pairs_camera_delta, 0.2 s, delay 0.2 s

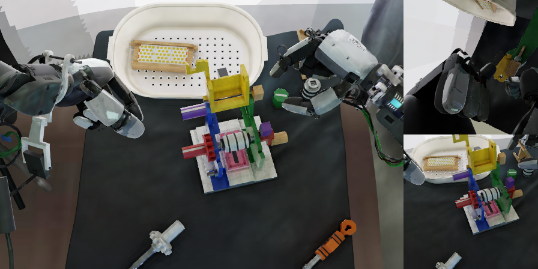R 141 -81 783, -89 36 28, 37 93 -2, 37, tips 14 105 81, 16 42 86, 20 76 14, 36 76 4, 53 77 -6. L -105 -17 739, 97 13 19, -13 -38 92, 32, tips 43 -99 62, 39 -41 65, 22 -65 6, 36 -66 -10, 51 -64 -22. Camera 843, -2 -37 -93

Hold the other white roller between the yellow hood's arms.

R: position x=+23 y=+0 z=+20 rotation rx=+28.3 ry=+13.6 rz=-14.6 grip=+10 thumb thumb_x=+0 thumb_y=+1 thumb_z=+0 index index_x=+0 index_y=-1 index_z=+0 | L: position x=-47 y=+16 z=-30 rotation rx=-0.2 ry=-0.3 rz=-1.4 grip=-2 thumb thumb_x=+0 thumb_y=+1 thumb_z=+0 index index_x=+0 index_y=-1 index_z=+0
